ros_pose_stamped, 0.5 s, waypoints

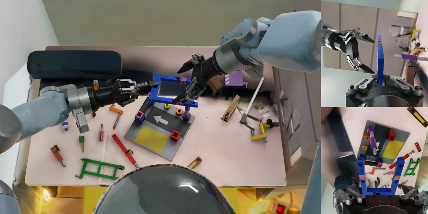R 538 -95 217, 9 62 -78, -95 28 11, 99. L 560 -43 200, 15 -99 -1, -12 0 -99, 12. Camera 5 8 1215, 43 -5 -90, -11 -99 0
right_pose: {position: {x: 0.5377, y: -0.0954, z: 0.2171}, orientation: {x: -0.548, y: 0.767, z: 0.239, w: 0.232}}
right_gripper: {position: 0.0986}
left_pose: {position: {x: 0.5598, y: -0.0430, z: 0.2000}, orientation: {x: -0.095, y: 0.706, z: -0.702, w: 0.011}}
left_gripper: {position: 0.0121}

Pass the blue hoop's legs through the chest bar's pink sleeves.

right_pose: {position: {x: 0.5354, y: -0.1072, z: 0.2333}, orientation: {x: -0.548, y: 0.768, z: 0.239, w: 0.231}}
right_gripper: {position: 0.0990}
left_pose: {position: {x: 0.5597, y: -0.0433, z: 0.2001}, orientation: {x: -0.096, y: 0.705, z: -0.702, w: 0.011}}
left_gripper: {position: 0.0000}
